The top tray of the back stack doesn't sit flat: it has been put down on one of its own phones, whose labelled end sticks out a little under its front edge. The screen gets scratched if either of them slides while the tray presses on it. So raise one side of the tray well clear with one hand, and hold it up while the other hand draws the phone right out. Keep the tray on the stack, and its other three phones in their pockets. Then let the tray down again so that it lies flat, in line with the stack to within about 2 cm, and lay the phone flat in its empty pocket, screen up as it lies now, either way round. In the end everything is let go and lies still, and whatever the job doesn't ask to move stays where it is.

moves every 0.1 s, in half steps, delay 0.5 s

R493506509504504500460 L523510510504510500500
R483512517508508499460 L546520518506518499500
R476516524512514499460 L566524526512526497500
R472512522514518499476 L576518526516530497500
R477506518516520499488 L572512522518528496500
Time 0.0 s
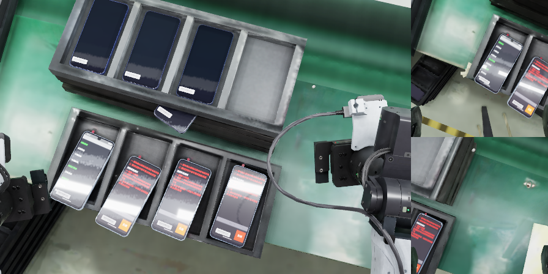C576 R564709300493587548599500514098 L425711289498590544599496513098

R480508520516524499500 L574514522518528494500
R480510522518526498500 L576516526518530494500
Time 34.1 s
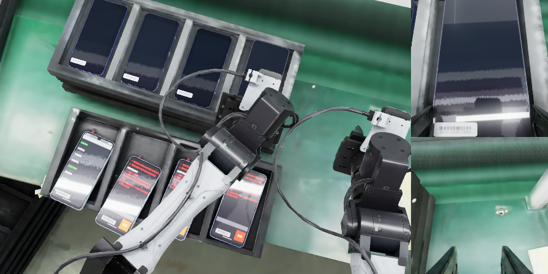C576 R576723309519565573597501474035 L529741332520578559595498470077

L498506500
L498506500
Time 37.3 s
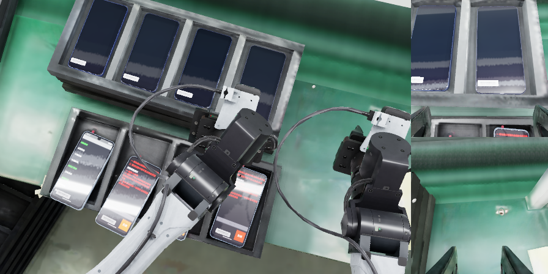C576 R576723309519565573597501474035 L518724321519576563596500472083

L504504502
L502504502
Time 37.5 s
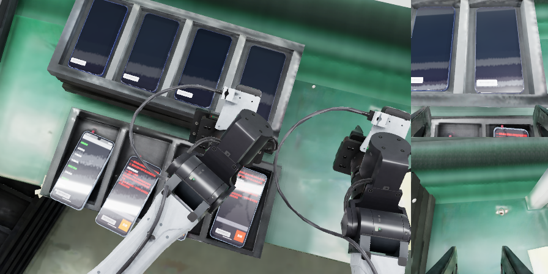C576 R576723309519565573597501474035 L518723320520575563596499471083

L502504502
L502504502
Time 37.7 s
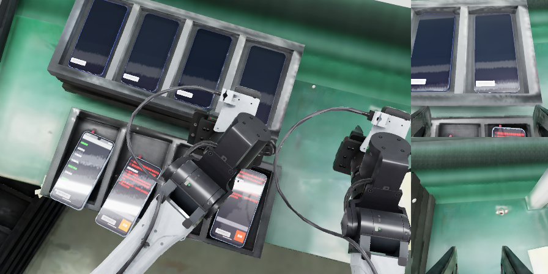C576 R576723309519565573597501474035 L518720319521573565595499470083

L502504502
L502504502
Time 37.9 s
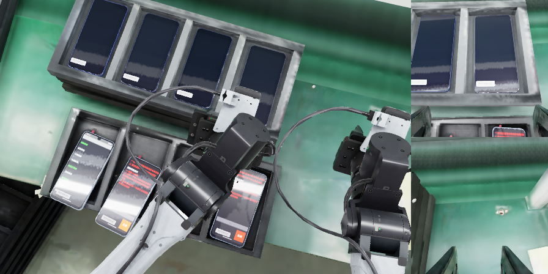C576 R576723309519565573597501474035 L518719319522573565595499470083

L502504502
L502504502
L502504502
L502504502
L500504502
L500504502
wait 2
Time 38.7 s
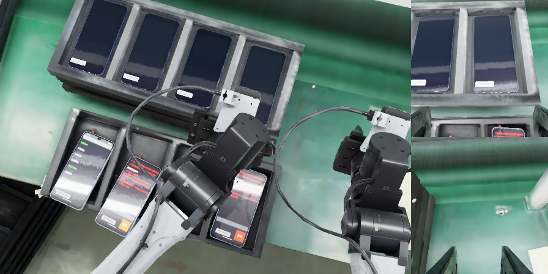C576 R576723309519565573597501474035 L518719319522573565595499469083

hold
L500504500
